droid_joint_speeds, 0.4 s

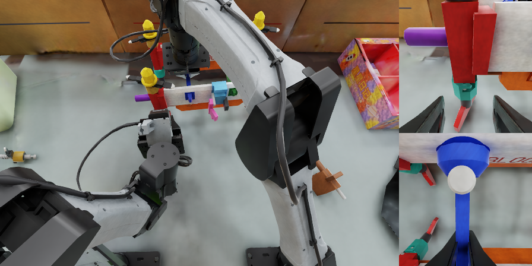R joints 29 135 138 -80 6 24, 449 28 151, 26 2 -97, 8 -100 0, 10. L joints -34 94 14 63 -39 -12, 336 99 96, 97 10 -22, 11 -99 1, 51. Camera 80 6 553, 43 -1 -90, -3 -100 0

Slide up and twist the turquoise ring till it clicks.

[-0.01, -0.05, -0.10, 0.05, 0.00, -0.01, 1.00, -0.12, -0.17, -0.07, -0.15, -0.12, -0.05, 0.47]
